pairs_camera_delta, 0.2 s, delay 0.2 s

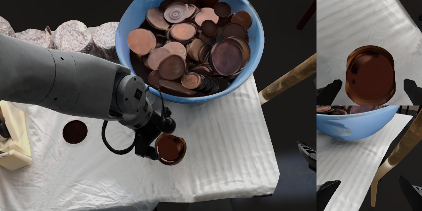R 374 72 678, -41 -39 82, 86 -45 22, 82. L 19 99 758, 40 48 78, -33 87 -37, 82. Camera 812, 0 -39 -92

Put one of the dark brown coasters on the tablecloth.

L: position x=+7 y=+9 z=+14 rotation rx=-0.2 ry=+0.1 rz=+0.3
